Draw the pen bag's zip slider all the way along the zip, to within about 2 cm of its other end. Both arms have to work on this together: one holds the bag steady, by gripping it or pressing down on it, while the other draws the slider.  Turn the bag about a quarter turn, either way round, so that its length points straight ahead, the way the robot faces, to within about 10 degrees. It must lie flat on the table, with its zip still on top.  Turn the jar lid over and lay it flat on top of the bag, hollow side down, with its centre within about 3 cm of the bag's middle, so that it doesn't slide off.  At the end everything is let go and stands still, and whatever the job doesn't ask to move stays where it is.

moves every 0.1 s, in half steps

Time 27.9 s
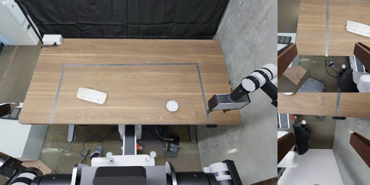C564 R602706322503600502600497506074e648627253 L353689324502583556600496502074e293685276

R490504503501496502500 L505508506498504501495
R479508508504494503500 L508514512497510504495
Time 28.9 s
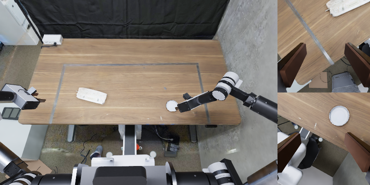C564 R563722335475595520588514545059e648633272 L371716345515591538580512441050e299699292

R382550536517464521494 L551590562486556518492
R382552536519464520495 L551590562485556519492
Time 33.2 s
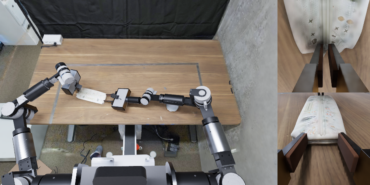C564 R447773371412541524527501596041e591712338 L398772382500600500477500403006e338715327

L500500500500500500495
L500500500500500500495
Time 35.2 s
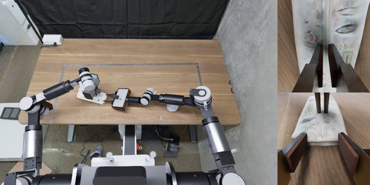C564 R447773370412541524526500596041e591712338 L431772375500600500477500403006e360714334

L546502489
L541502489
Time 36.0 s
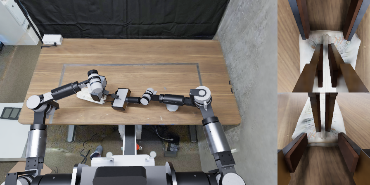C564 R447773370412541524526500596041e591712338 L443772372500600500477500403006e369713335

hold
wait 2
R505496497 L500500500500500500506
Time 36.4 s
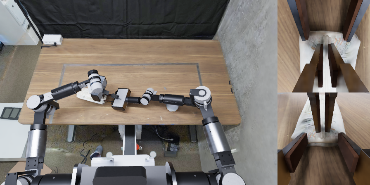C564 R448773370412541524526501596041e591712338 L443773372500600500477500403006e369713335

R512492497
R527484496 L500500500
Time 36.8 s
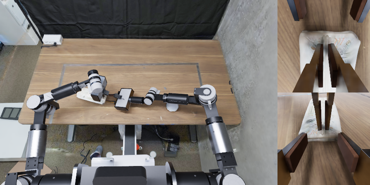C564 R455769368413543524527501596041e597704338 L444773371500600500475500403006e369713335

R582474491492502484500e546402489 L500500487500518500500
R600478495489504478500 L497500479500530500500
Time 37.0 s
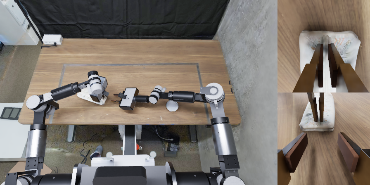C564 R465767367416550522528503596040e602693336 L444772369500600500467500406006e369713335

R615484497487506473500 L496502473500540500500
R617480498486506471500 L494502470500548500500
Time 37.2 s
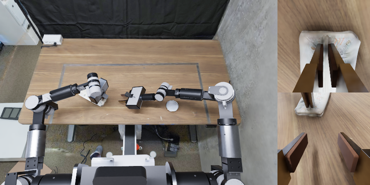C564 R478766366423560521530506595040e608682333 L443772366500600500451500413006e367713335

R620482499484506472500e570442470 L490500467500554500500
R622482498484508472500e566446467 L487500469500554500500
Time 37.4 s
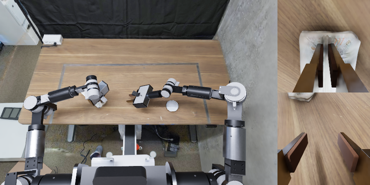C564 R491764366431570518533509594040e615675330 L442772362500600500433500426006e365714334

R622482498484512472500 L484500472500552500500
R622482498483516470495 L481500476500552500500
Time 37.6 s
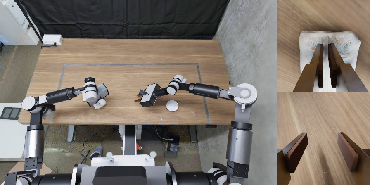C564 R505763365441579516539511591039e620668325 L440772359500600500419500441006e362715334

R620482499483520470495 L480502478500552500500
R620484499483524470493 L478502482500552500500
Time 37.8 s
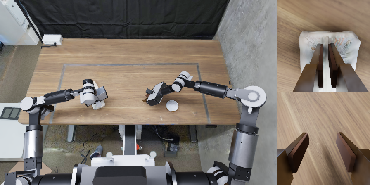C564 R519761365452587515548512587035e623661320 L438772357500600501409500459006e359715334

R622484498485526469494 L475500486500554500500
R621482496485526469495 L475500490500546500500
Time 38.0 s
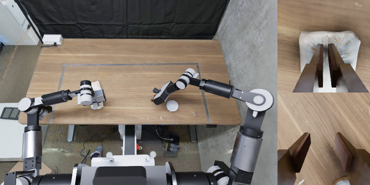C564 R529760364462591514556511582032e624656317 L436772356500600501403500475006e357716333

R621482496483526470500 L479500493500538500500
R619484497483526470500 L487500495500526500500
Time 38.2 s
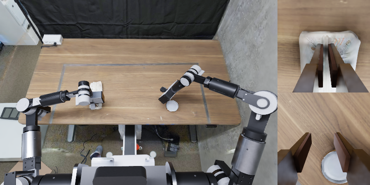C564 R546758363477597509567509573030e625650312 L433772355500600501400500492006e355716332

R619484497485526469500 L490502498500516500500
R604486498487524473500 L495502498500508500500
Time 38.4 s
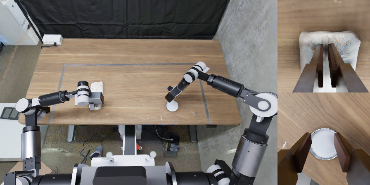C564 R559757363489599505575505566030e624647309 L432773355500600501400500497006e354716332

R588488497488520479500
R561492497493512486500
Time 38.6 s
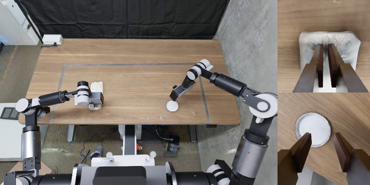C564 R568755362497600501580502561030e624645308 L432773355500600501400500497006e354716332

R536496500496508491500
R518498500497504495500
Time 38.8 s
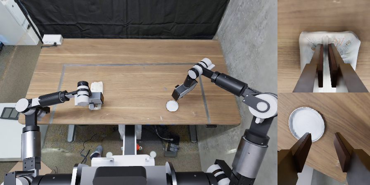C564 R571755362500600500581500559030e624645308 L432773355500600501400500497006e354716332

hold
hold
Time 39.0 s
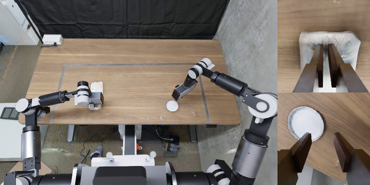C564 R571755362500600500581500559030e624645308 L432773355500600501400500497006e354716332

hold
R500512500500500500495 L500500500500500500514
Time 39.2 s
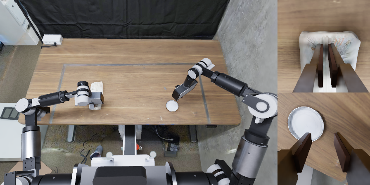C564 R571756362500600500581500558028e624645308 L432773355500600501400500497010e354716332

R500522500500500500495 L500500500500500500514
R501540497500500500493 L498496501500500500505
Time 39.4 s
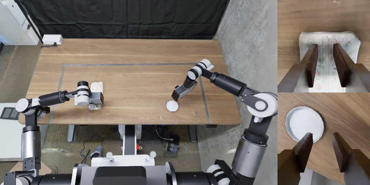C564 R571759362500600500581500558025e624646309 L432773355500600500400500497019e354716332

R501554497500500500494 L500492500
R502554499 L501478502
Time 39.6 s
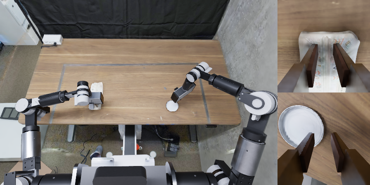C564 R571765362500600500581500558022e623648311 L432771355500600500400500497019e354716332

R502550499 L502464504
R501532497 L504458505
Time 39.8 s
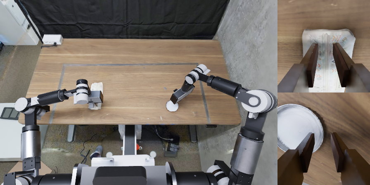C564 R571769362500600500581500558022e623650313 L432767355500600500400500496019e355713332

R499518498 L505454506
R500508500 L505464506
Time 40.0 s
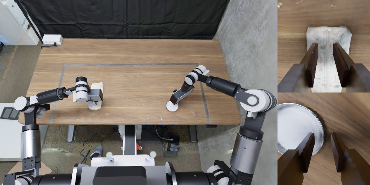C564 R571771362500600500581500558021e623651314 L433763355500600500400500496019e356710333

L507474505
L504486503
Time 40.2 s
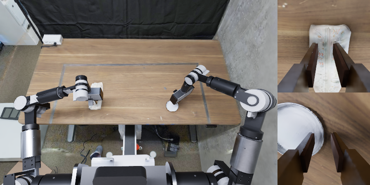C564 R571771362500600500581500558021e623651314 L433761356500600500400500496019e356709333

hold
hold
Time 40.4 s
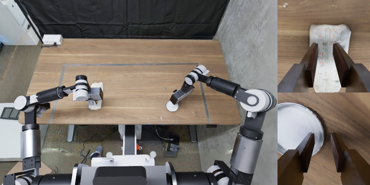C564 R571771362500600500581500558021e623651314 L433760356500600500400500496019e356709333

hold
R500502500 L511490504499504494505
R500504500 L521482507497506486505
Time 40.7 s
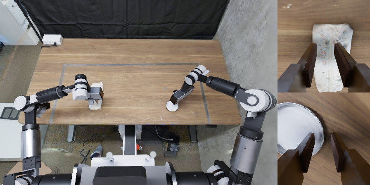C564 R571771362500600500581500558021e623651314 L435759356504600500400504499023e356709333

R500510500500500500495 L544466512495510471506
R500516500500500500495 L562450518493514459500
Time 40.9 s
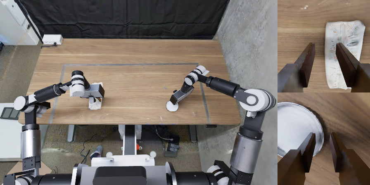C564 R571773362500600500581500559018e623652314 L441754358517598497402517503027e355710333

R500516500500500500495 L576436523492518448505
R500514500 L588428526491520442500
